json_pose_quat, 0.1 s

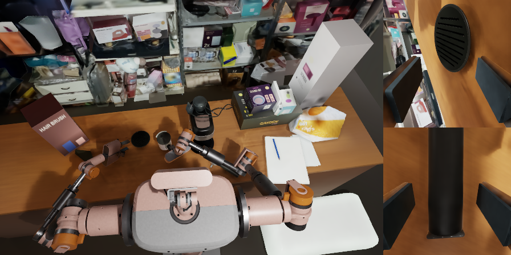R 409 59 69, 27 16 -95, 50 -87 0, 57. L 499 350 73, 65 -55 -52, -40 33 -85, 49. Camera -150 -23 1301, 52 -2 -85, -6 -100 -1
{"right": {"position": [0.409, 0.059, 0.069], "rotation": [0.043, -0.953, -0.256, -0.154], "gripper": 0.057}, "left": {"position": [0.499, 0.350, 0.073], "rotation": [0.205, -0.369, 0.790, -0.444], "gripper": 0.049}}

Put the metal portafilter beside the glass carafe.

{"right": {"position": [0.406, 0.057, 0.072], "rotation": [0.043, -0.953, -0.257, -0.154], "gripper": 0.056}, "left": {"position": [0.498, 0.349, 0.072], "rotation": [0.207, -0.369, 0.790, -0.443], "gripper": 0.047}}
